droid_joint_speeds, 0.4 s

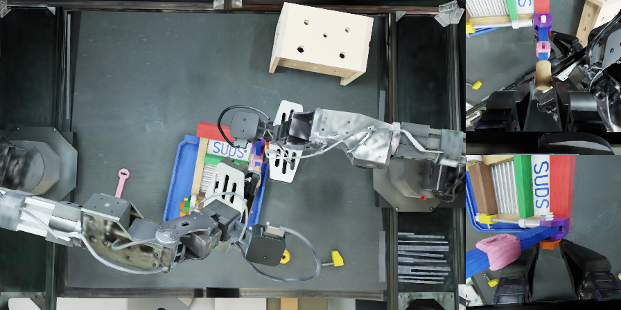R joints -11 -3 20 9 58 -3, 44 -92 156, -8 26 -96, 97 -18 -13, 26. L joints -14 10 -11 32 62 -4, -23 -51 283, 33 -58 -75, 85 -16 50, 22. Camera -4 -1 859, 5 -2 -100, 1 -100 2

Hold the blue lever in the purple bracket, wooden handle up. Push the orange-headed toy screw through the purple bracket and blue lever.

[0.00, 0.00, -0.01, 0.00, 0.00, 0.01, 1.00, -0.26, 0.07, 0.19, 0.57, 0.05, -0.39, 1.00]
